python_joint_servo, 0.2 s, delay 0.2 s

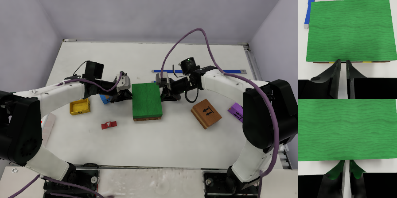R joints 22 113 74 -29 -49 -63, 340 -49 64, -7 80 -60, 100 9 1, 8. L joints -15 101 57 -14 55 56, 340 98 81, 11 -87 -48, -99 -9 -5, 8. Camera 9 3 706, 45 1 -89, 2 -100 -1
right.servo_j([0.382, 1.971, 1.289, -0.501, -0.860, -1.096])
right.gripper.move(0.008)
left.servo_j([-0.265, 1.769, 0.995, -0.241, 0.957, 0.975])
left.gripper.move(0.008)

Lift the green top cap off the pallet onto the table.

right.servo_j([0.386, 1.969, 1.285, -0.486, -0.863, -1.090])
right.gripper.move(0.009)
left.servo_j([-0.272, 1.791, 0.969, -0.240, 0.952, 0.961])
